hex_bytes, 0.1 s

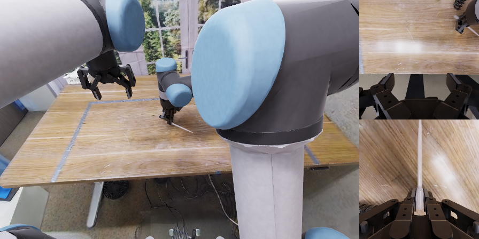R -50 586 558, 0 100 0, -50 0 -87, 11. L -205 324 413, 0 100 0, 100 0 8, 85. Camera 623, -1 72 69, 100 1 0

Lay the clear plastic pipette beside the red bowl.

8008037C2800800800FFF800800800800800800008
